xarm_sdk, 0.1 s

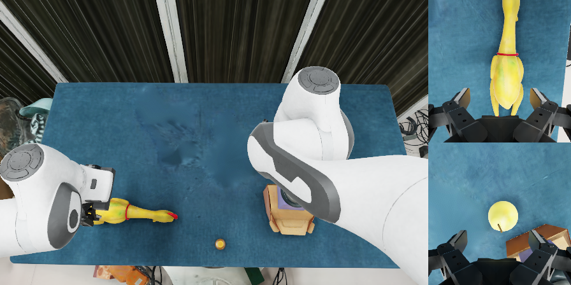R 510 -150 151, 0 0 -100, -47 -88 0, 85. L 356 324 127, 2 -1 -100, -100 1 -2, 85. Camera 215 13 890, 38 2 -92, 4 -100 0
right.set_servo_cartesian([510.3, -150.1, 151.1, -179.9, 0.0, -27.8])
right.set_gripper_position(848)
left.set_servo_cartesian([356.2, 324.5, 127.3, -178.9, -0.7, -90.5])
left.set_gripper_position(846)

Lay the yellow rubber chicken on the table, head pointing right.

right.set_servo_cartesian([510.4, -150.1, 151.0, -179.9, 0.0, -27.8])
left.set_servo_cartesian([342.8, 329.4, 132.4, -180.1, 0.2, -90.4])
left.set_gripper_position(845)
